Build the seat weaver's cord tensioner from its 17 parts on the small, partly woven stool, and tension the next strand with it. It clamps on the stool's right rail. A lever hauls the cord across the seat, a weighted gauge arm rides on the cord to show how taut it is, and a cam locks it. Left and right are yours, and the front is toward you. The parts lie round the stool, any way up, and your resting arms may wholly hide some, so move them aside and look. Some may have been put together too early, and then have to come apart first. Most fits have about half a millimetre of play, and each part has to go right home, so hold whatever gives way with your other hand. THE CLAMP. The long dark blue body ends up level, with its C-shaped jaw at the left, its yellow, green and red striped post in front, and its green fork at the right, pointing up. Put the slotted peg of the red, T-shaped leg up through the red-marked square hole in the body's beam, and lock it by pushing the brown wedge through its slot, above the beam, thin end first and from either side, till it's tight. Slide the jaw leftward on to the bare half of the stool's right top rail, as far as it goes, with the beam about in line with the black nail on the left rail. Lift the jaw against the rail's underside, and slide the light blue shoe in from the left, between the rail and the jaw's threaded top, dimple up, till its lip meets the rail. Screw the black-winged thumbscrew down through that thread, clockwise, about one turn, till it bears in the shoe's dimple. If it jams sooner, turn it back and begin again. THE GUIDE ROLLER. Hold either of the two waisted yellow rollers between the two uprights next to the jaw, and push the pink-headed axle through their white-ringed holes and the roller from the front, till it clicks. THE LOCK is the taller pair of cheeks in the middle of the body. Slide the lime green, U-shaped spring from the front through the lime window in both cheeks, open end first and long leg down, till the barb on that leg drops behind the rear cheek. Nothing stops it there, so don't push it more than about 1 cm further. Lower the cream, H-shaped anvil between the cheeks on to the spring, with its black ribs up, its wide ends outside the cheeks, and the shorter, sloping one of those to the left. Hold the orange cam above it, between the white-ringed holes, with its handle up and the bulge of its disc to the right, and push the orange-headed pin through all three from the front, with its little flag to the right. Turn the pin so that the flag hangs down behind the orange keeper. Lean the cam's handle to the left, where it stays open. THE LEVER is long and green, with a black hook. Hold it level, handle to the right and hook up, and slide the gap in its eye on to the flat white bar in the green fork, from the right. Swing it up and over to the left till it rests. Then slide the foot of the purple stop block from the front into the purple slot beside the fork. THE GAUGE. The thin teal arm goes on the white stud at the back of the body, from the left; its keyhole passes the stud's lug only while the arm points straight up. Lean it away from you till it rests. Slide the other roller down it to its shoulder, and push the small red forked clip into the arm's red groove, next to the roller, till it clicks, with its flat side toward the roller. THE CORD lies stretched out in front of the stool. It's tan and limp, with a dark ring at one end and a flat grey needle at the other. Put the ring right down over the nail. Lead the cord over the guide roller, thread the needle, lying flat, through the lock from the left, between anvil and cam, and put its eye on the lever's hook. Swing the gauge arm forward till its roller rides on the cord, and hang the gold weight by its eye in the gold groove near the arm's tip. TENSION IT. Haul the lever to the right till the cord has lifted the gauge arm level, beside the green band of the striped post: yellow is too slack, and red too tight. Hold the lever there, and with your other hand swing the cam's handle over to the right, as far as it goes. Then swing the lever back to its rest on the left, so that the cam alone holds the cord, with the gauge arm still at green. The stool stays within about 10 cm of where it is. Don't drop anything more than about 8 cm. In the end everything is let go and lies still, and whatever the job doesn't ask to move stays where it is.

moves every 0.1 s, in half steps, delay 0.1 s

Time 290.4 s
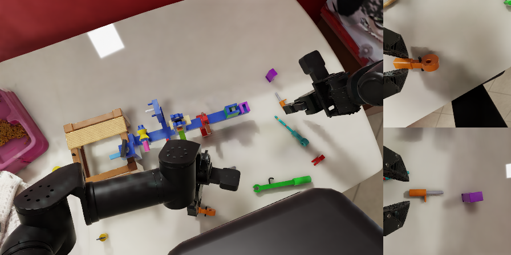C576 R579723326485596522588503547033e632598274 L502730242509587451478454414018e436633239

R504514500 L503504497
R504508495 L503510497
R501504496 L503514497
R501504496 L503516497
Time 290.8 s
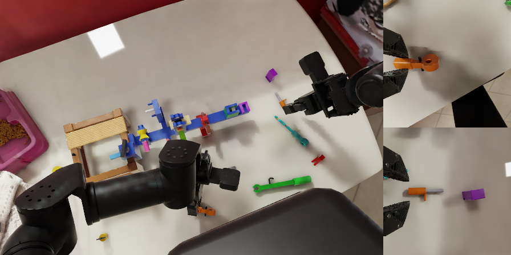C576 R580724326485596523589503546033e632599274 L503732243509587452478454414018e436633238

R501504496 L503514497
R501504496 L502508494
L502504494
L501502496
